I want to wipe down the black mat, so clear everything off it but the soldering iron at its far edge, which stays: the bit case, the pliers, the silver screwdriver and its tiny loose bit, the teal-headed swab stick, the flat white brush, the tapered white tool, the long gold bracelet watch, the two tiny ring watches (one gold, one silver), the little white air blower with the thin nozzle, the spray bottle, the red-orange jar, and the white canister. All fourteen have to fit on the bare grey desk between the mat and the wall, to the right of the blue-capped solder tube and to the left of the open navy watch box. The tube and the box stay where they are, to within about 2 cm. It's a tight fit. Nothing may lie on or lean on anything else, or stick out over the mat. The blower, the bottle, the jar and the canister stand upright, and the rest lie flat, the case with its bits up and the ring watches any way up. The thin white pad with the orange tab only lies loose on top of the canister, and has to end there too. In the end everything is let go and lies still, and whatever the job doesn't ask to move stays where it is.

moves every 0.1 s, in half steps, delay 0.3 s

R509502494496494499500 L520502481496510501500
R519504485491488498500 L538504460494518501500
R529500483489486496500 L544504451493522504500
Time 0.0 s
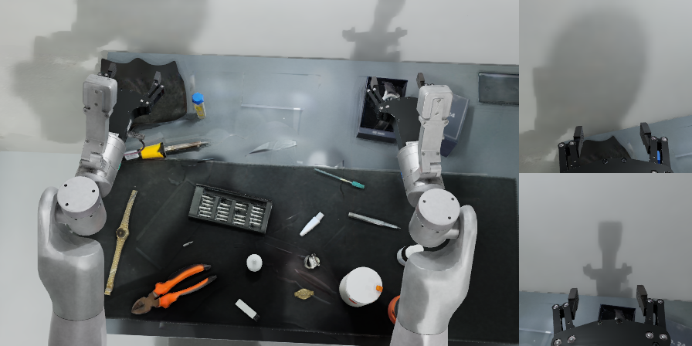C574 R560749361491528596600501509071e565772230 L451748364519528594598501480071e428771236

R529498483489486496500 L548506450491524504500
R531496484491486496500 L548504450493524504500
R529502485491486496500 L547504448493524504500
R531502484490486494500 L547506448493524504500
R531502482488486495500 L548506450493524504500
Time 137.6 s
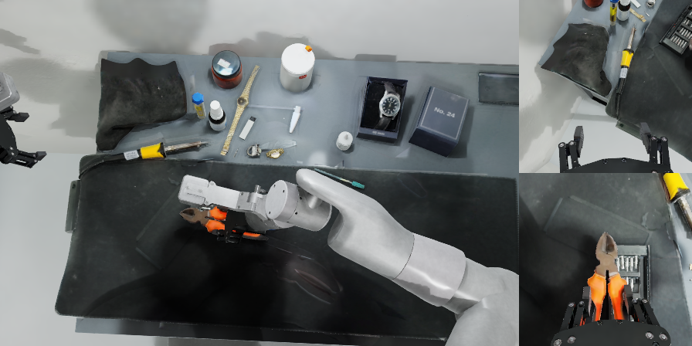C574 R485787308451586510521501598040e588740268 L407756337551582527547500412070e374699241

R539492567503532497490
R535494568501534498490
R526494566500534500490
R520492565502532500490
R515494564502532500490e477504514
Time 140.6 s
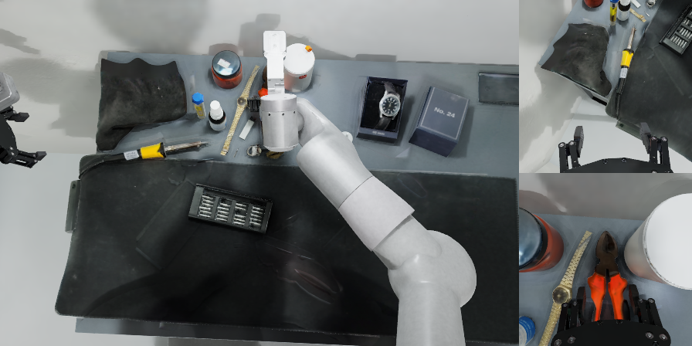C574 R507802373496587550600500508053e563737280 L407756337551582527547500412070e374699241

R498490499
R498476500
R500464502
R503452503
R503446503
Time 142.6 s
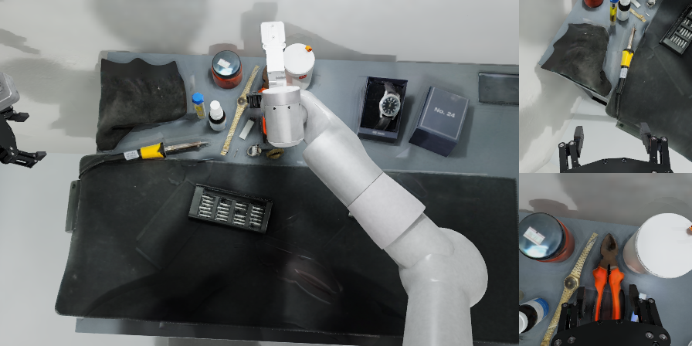C574 R508789370492587549599500516053e569734280 L407756337551582527547500412070e374699241

R558504451501468498500
R556506450500468498488e585456467
R556504452500468498488e581444468
R560494459501468498481
R557496456501468498487
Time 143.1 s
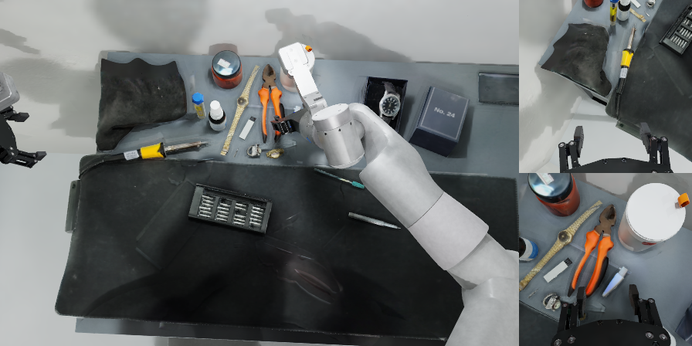C574 R519788357476586544589501546051e590731272 L407756337551582527547500412070e374699241

R555500454501468498483
R553500454500468498489
R553502454500470498489
R553504456502470500494
R535502475502482500500
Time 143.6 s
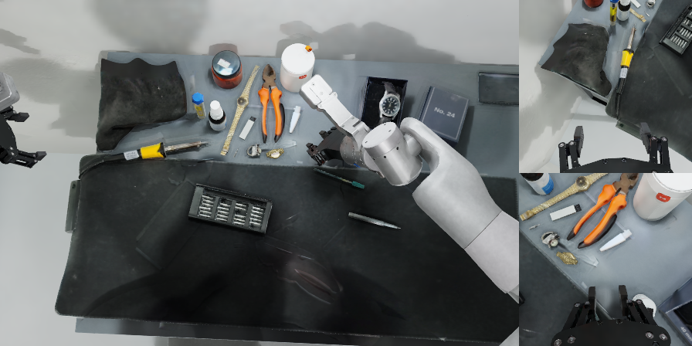C574 R531788344464587534570501572025e607719263 L407756337551582527547500412070e374699241

R530508478500486498500
R522510472500478500500
R531514474500482500500
R521508487500490500500
R515512492500492498500
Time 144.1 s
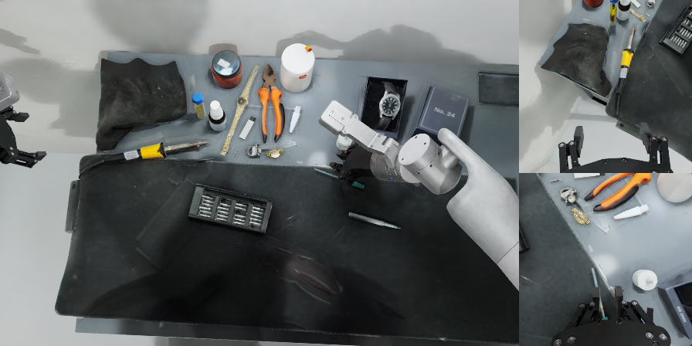C574 R540790335457586526552500586018e614713256 L407756337551582527547500412070e374699241

R511516493500490498500
R510518491500490500500
R507514494500492500500
R509514494500492498500
R509516494500492500500
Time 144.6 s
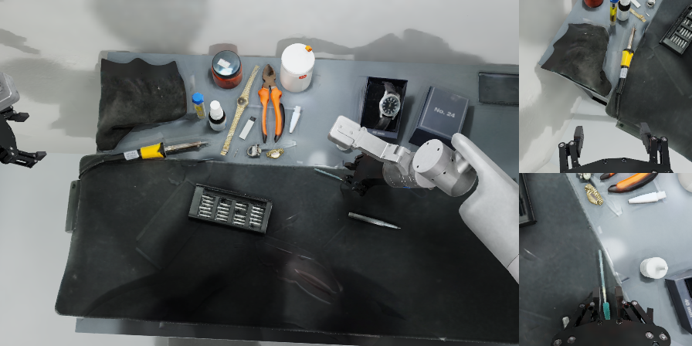C574 R544793331454586521542500591018e615711254 L407756337551582527547500412070e374699241

R507514494500492500500
R507514494500494498500
R503508495
R500504498
hold
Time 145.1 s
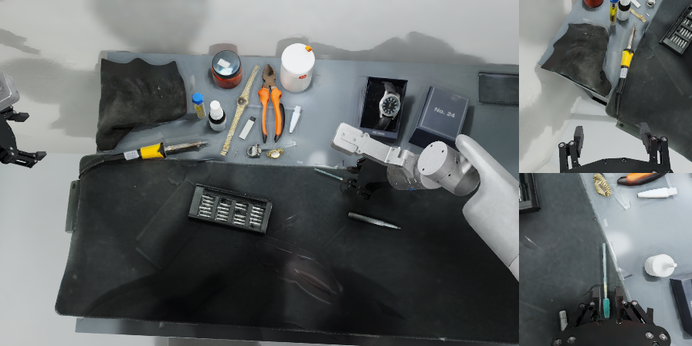C574 R546796330453586518536500593018e615712254 L407756337551582527547500412070e374699241

R500504498
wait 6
R492512502
R486524503500502500500
R486526501
R488522501
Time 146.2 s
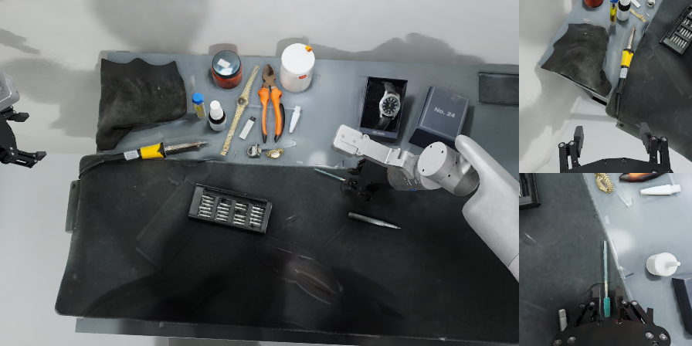C574 R546797330453587518535500594018e615712254 L407756337551582527547500412070e374699241

R490516502
R490512502
R494508501500502502490
R498506500500502502490
R500502500500500500486
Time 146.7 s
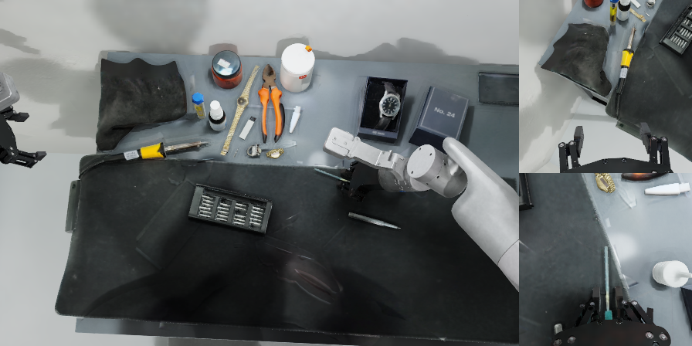C574 R543802331454587518535500594018e613714256 L407756337551582527547500412070e374699241

R500500502500500500492
hold
hold
hold
R500494500
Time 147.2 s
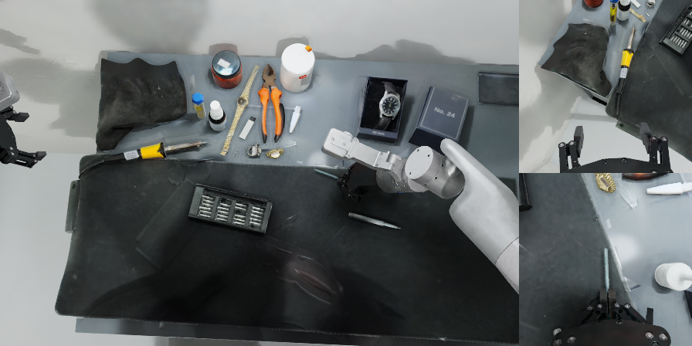C574 R543803331453587518536500593002e613715256 L407756337551582527547500412070e374699241

R500488500
R500474502
R502464501
R503454503
R503450503
R501466504
R501486504
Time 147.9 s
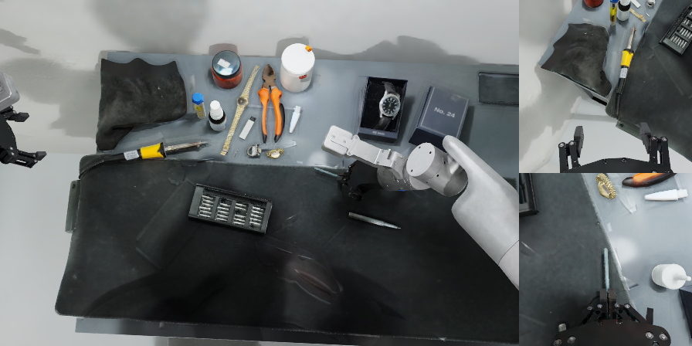C574 R542798330453587517535500594002e614713256 L407756337551582527547500412070e374699241

hold
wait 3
R483492514500490500499
R464486529500478500499
R448486541502472500499
R444488542502472500499
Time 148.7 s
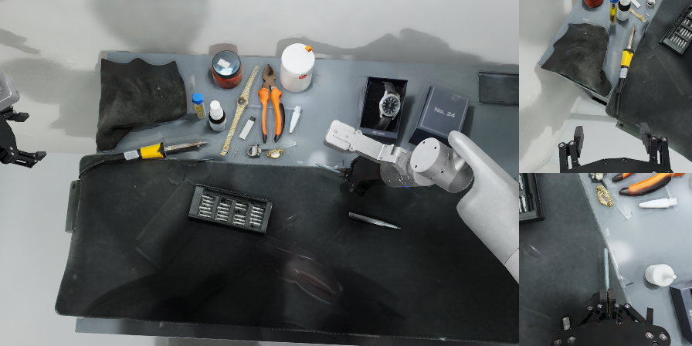C574 R542793331453587517534500594002e614711256 L407756337551582527547500412070e374699241

R451512536500470500499
R458534531500470500499
R477548516500480498499
R488550503500488498499
R497542497500494498499
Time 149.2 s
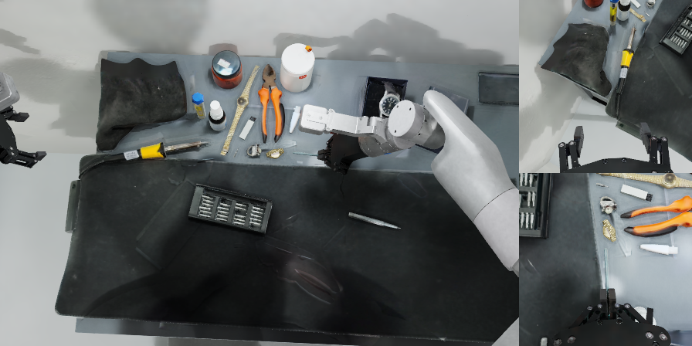C574 R531792340450586505510500599002e603711269 L407756337551582527547500412070e374699241

R497532495
R498524499
R500520498
R498512499500498500514
R498506499500498500506
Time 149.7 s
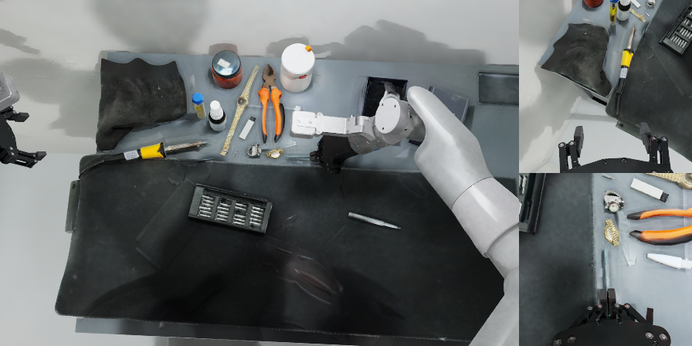C574 R529801341450587501502500600002e596715274 L407756337551582527547500412070e374699241

R498504499
R500504498
R500504498
hold
hold
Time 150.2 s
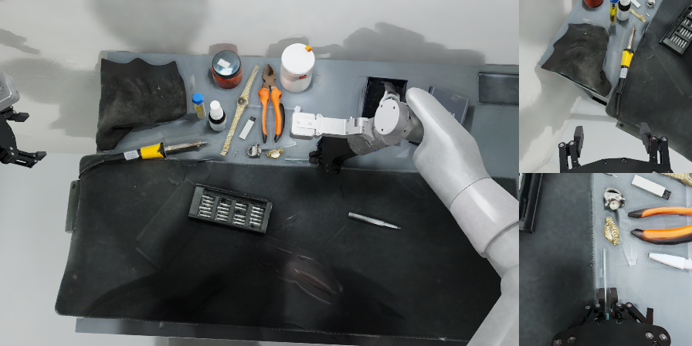C574 R529803341450587501502500600005e596716274 L407756337551582527547500412070e374699241

R500500498500500500506
R500498498500500500506
R500494498
R502488500
R504474501
R503462503e511492493
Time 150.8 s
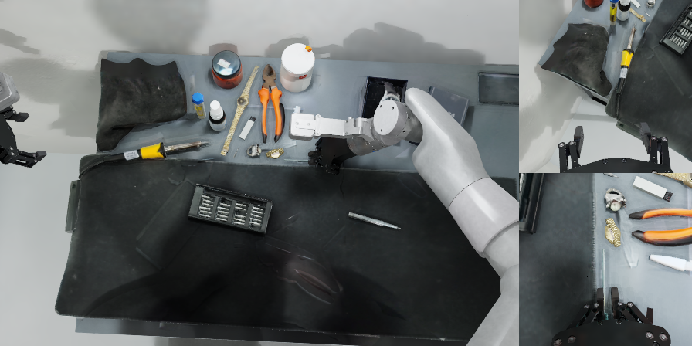C574 R529803341450586501501500600009e596716274 L407756337551582527547500412070e374699241

R501450506e513490493
R501446504
R503464505
R502482508
R501494504
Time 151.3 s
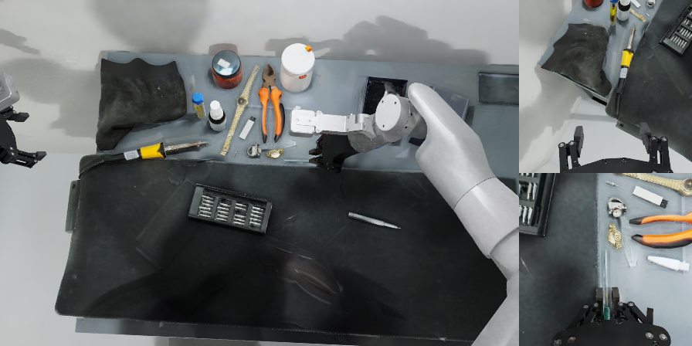C574 R529796340450587500501501600010e598714273 L407756337551582527547500412070e374699241

R501494504
R501494504
R501494504
R500496502
hold
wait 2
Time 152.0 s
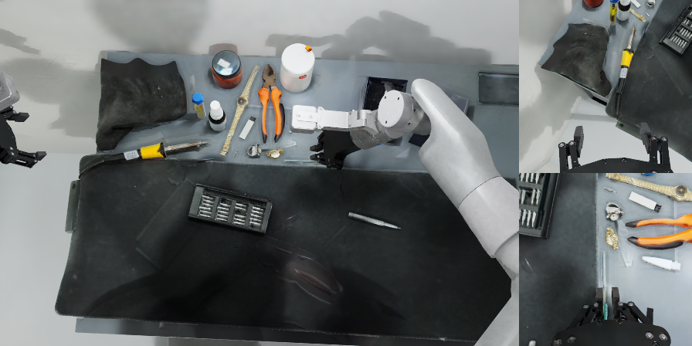C574 R529793341450587501501500600010e599713272 L407756337551582527547500412070e374699241

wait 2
R517502484500504500500
R531504466500508500500
R543506457500510500500
R545508454498510500500
R547508454498510500500
R545508454500508500500
R544508452500508500508
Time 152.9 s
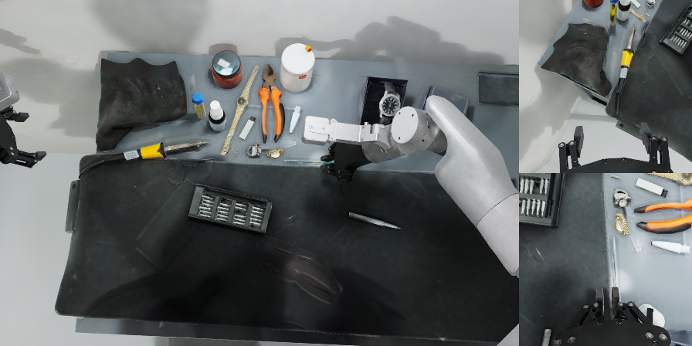C574 R535793335450587504507500600010e606712266 L407756337551582527547500412070e374699241

R546510452498510499508
R546510452498510499508
R544510452500510500500
R528508471498506500500
R525508474498506500500
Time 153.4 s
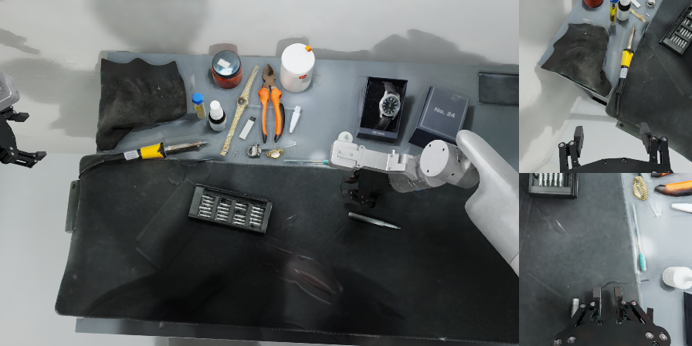C574 R546794323451587508515500599017e616711253 L407756337551582527547500412070e374699241

R524506472
R528506469498506500500
R516506480
R513506485
R512506483500502500500
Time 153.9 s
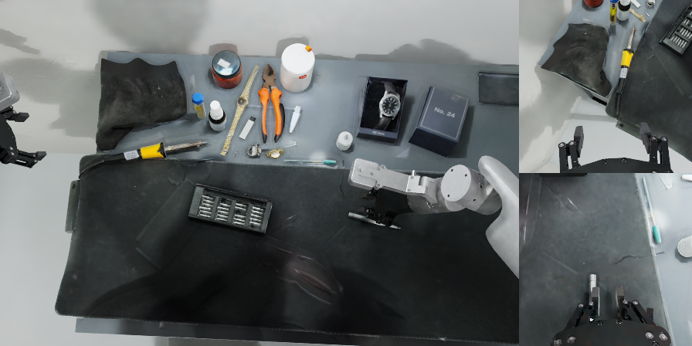C574 R553795316451586511520500598020e621709243 L407756337551582527547500412070e374699241

R514504482
R513504485500502498500
R511506487
R511506487500502500500
R511506487
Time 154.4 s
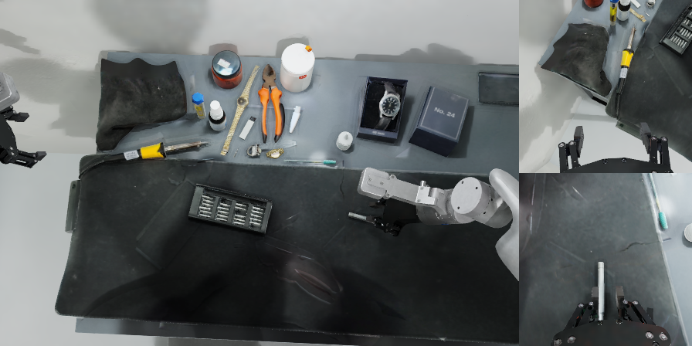C574 R556795312451586512523500597020e623708238 L407756337551582527547500412070e374699241

R510504489498502500500
R504504493
R501504496
R499504496
R499504496
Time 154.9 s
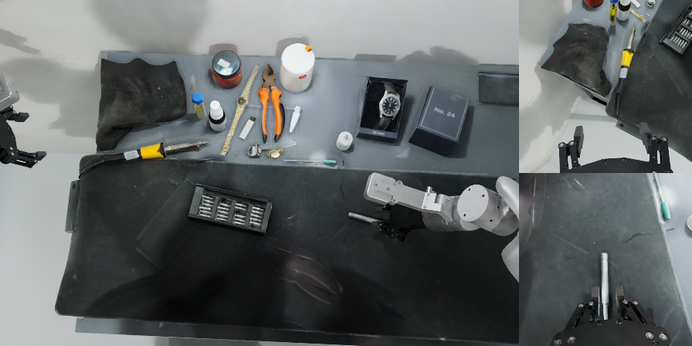C574 R559795310451586513525500597020e624707235 L407756337551582527547500412070e374699241

R499504496
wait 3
R492512502500502500500
R486522503
R484526502
R486522503500502500500
R490518502
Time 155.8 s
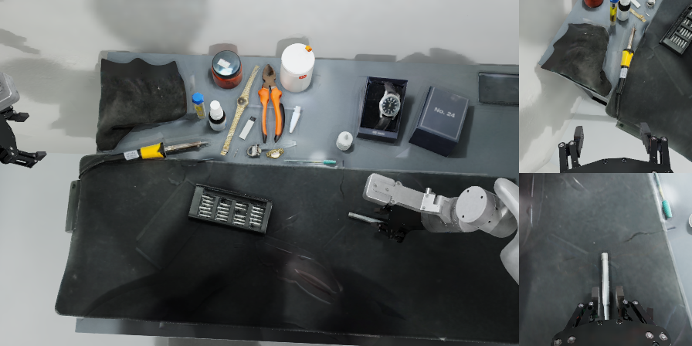C574 R558797310451586513526500597020e623708236 L407756337551582527547500412070e374699241

R492514500
R496510501500500500489
R499506502500500500489
R500504502500500500483
R499502502500500500489
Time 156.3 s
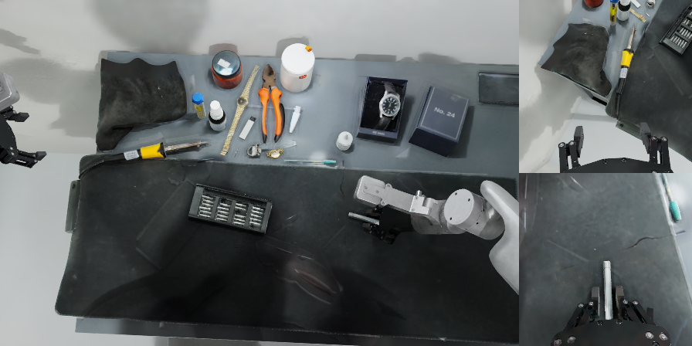C574 R555802310451586513527500596018e623710238 L407756337551582527547500412070e374699241

R500500502500500500493
R500500502500500500493
R500500502502500500493
R500494502
R500490500
R502476500
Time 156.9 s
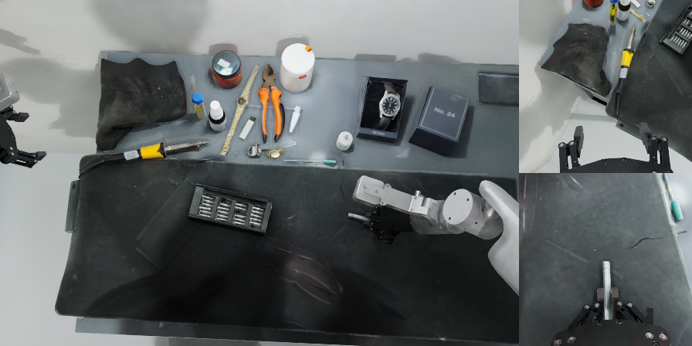C574 R555802310451586513527500596008e622710239 L407756337551582527547500412070e374699241

R502464501
R501454506
R501450506
R501466506
R501486504
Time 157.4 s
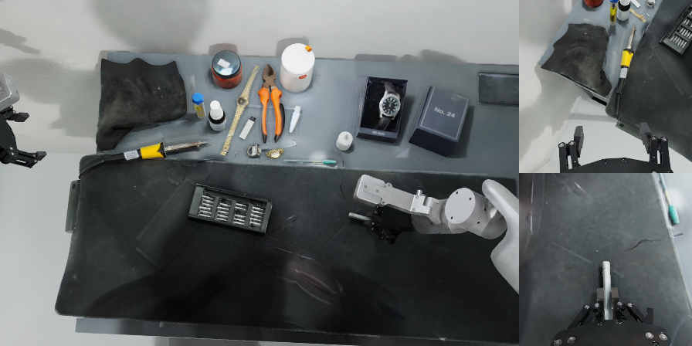C574 R555798310452587513526500596008e623709237 L407756337551582527547500412070e374699241

R500496500
R500496502
R502496501
R502496501
hold
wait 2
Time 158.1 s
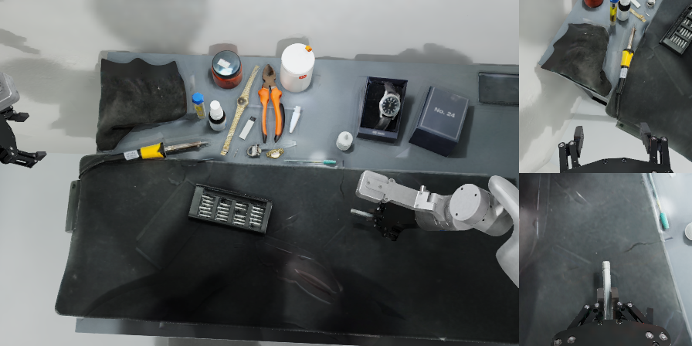C574 R555793310452586513527500596008e623707237 L407756337551582527547500412070e374699241

hold
R484498520
R468496538
R455494552
R454494556500498500493
R452492557
R452492557
R451494555
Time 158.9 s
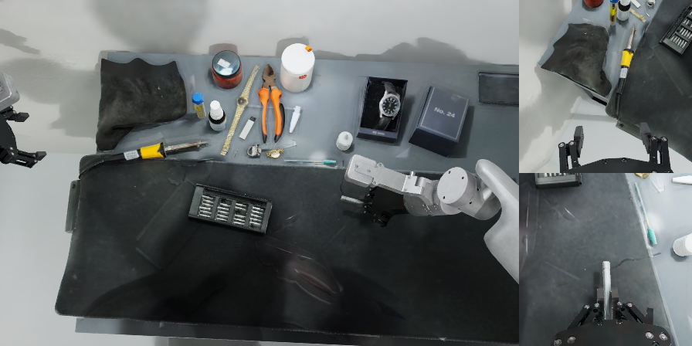C574 R550792318452587513527500596008e620709244 L407756337551582527547500412070e374699241

R451494555500496500493
R451496555
R452498557
R451502555e454520550
R451506555e450522547
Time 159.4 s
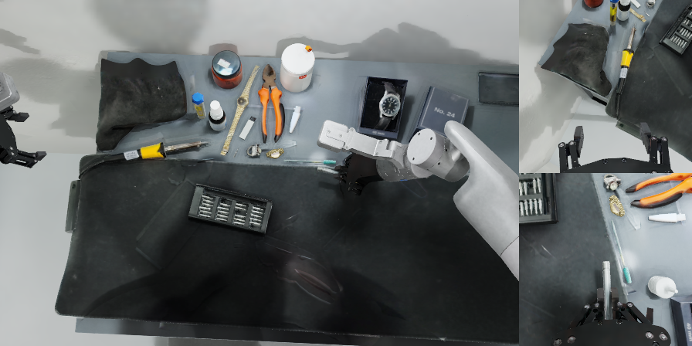C574 R539790332451587512526501597008e612711259 L407756337551582527547500412070e374699241

R453524546
R459536543
R473544525
R485548508
R496544501
